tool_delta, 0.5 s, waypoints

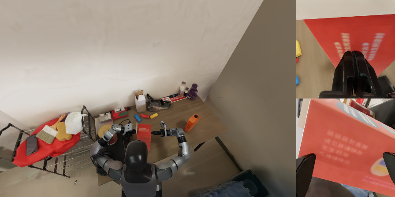R 42 851 391, -100 2 -2, 1 91 42, 82. L -72 844 395, 87 48 8, 3 11 -99, 0. Camera 1082, 1 75 66, 100 -1 0

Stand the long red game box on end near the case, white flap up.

R496504507502498499500 L500505507497503502500
